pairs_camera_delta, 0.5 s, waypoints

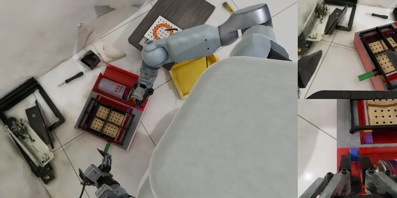R -48 25 1116, -24 67 71, -92 -38 5, 12. L -239 236 944, -59 -42 69, 66 -74 13, 101. Camera 1200, 0 -20 -98

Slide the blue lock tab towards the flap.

R: position x=-8 y=-3 z=+1 grip=+22
